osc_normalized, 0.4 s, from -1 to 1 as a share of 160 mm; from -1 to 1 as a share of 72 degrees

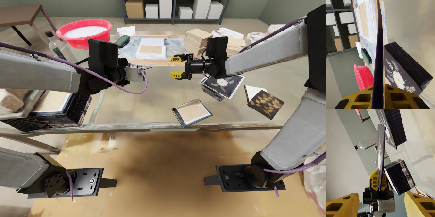R 424 -61 167, 32 92 -24, -41 -9 -91, 48. L 418 147 162, 89 -10 -44, -43 9 -90, 4. Camera -18 -3 461, 58 -2 -81, -2 -100 1

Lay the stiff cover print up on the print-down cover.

[0.057, 0.112, -0.011, 0.008, 0.000, 0.002, -0.03, -0.052, -0.146, 0.018, -0.016, 0.000, 0.020, 1.00]
